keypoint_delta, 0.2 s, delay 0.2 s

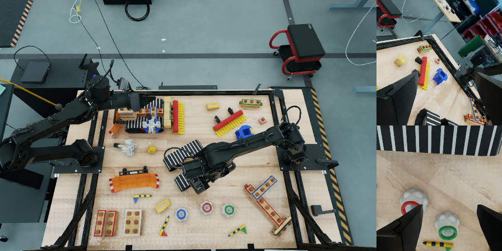R 98 888 186, 6 99 -12, 83 2 56, 52. L -141 719 463, 91 28 31, 42 -69 -59, 57. Camera 1016, 0 90 43, 100 0 0

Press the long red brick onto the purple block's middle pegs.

R594500459515498490505497489 L500500500498503503502497497
